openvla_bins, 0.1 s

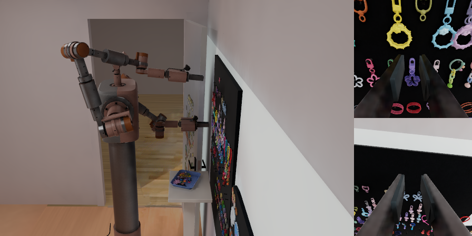R 115 -195 1559, 99 9 9, 6 27 -96, 20. L 183 40 1965, 100 1 0, -1 34 -94, 19. Camera 2194, 0 -94 -34

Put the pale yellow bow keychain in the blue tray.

138 138 145 132 131 126 63 129 107 127 129 128 128 63
